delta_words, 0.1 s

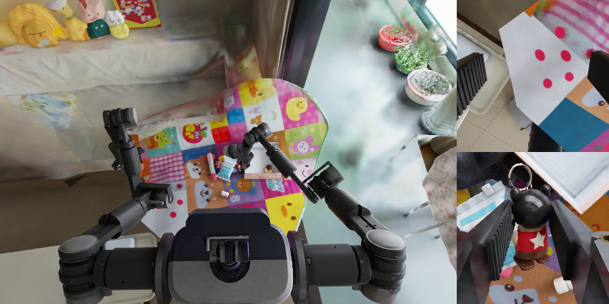R 34 1309 660, -9 98 15, 63 17 -75, 28. L -447 1105 549, -6 100 -6, 72 8 68, 74. Camera 1417, -2 87 49, 100 2 0

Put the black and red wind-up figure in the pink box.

R right 58 up 4 away 80 tipaway 1 cw 17 tipleft 3 close 28 L tipaway 0
